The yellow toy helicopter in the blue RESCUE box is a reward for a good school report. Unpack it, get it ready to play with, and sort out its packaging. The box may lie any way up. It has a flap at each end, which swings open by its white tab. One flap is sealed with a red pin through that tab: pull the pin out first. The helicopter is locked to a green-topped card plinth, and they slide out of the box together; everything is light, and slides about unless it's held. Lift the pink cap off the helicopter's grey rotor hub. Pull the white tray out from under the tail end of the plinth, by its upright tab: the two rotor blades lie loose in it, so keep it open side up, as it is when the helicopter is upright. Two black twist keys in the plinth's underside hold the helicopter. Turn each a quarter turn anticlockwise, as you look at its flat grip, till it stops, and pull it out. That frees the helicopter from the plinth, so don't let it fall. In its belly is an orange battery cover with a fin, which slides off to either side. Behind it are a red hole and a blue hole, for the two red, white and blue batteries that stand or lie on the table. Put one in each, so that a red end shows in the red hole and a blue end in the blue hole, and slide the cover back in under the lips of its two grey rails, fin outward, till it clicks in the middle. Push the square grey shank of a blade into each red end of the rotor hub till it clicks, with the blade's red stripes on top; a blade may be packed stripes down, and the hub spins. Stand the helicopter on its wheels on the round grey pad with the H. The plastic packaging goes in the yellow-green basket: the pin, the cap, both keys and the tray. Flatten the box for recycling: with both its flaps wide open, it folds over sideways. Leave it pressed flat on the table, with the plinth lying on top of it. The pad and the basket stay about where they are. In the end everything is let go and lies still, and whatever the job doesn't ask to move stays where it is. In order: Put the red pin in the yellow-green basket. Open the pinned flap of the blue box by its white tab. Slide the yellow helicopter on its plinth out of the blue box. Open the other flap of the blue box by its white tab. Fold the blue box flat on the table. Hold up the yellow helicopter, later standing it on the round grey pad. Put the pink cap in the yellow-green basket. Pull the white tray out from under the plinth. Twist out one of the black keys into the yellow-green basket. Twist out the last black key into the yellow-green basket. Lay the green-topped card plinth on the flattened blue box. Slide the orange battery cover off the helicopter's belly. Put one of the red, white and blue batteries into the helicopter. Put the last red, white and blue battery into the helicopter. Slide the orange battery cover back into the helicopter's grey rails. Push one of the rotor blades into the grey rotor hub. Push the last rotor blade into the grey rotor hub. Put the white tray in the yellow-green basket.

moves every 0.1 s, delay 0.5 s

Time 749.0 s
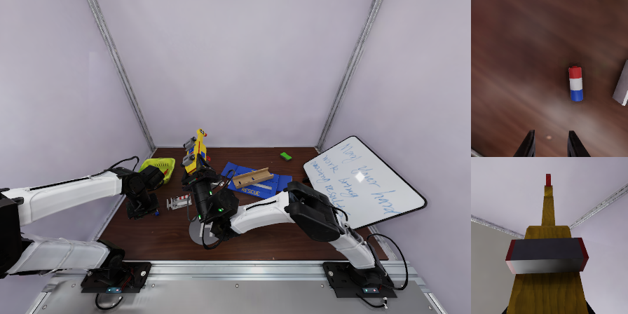C539 R463582356468457584420561501044 L404646342477596518582508557030

L503491520530492507500
L503496518526493504500
L502496515521494500500
L504496514518496497500
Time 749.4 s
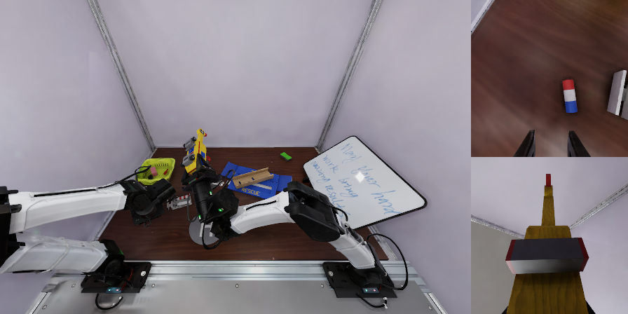C539 R463582356468457584420561501044 L405646344462583541581509557030

L506495514515497495500
L506497512513498494500
L506499511511498495500
L506499510510498495500
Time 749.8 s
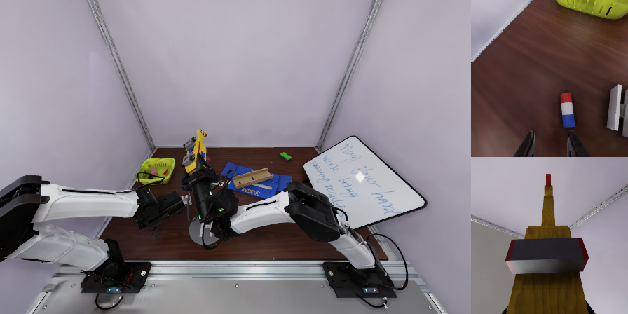C539 R463582356468457584420561501044 L405648346450569553579510561030

L506500510510498495500
L506497510510498495500
L506494510510499495500
L506491510510499495500
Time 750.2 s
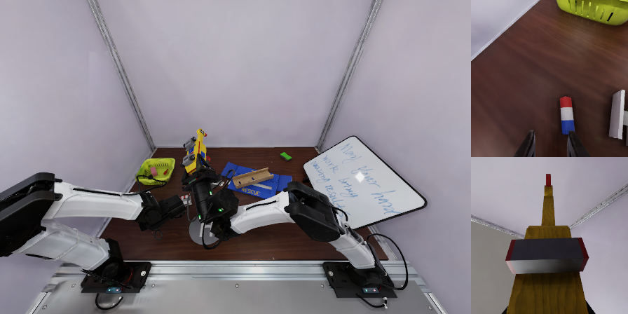C539 R463582356468457584420561501044 L405651346449566556578507563030

L506491510509499496500
L505490509509499496500
L505490509509499496500
L505491508508499496500
